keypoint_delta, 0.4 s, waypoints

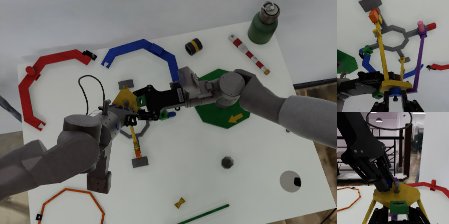R -96 819 282, -98 0 -21, -21 0 98, 29. L -106 774 258, 11 85 51, -98 1 19, 22. Camera 960, 0 95 31, 100 0 0

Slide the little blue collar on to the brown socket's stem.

R500500500494500529506500472 L500501507522500495479500503
